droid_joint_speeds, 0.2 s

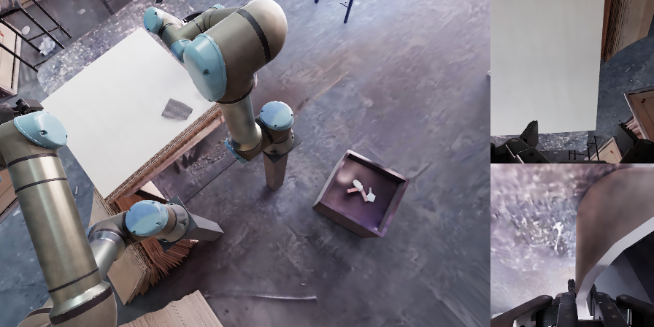R joints 89 -88 122 -128 -125 95, 452 -313 161, 5 -58 -81, 99 -8 12, 15. L joints 72 -128 111 -103 -82 -15, 369 341 425, 50 0 -87, 1 100 1, 88. Camera -314 10 990, 30 -11 -95, -62 -78 -10

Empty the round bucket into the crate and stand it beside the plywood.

[0.00, 0.01, 0.02, -0.03, 0.00, 0.00, 1.00, 0.00, 0.00, 0.00, 0.00, 0.00, 0.00, 0.00]
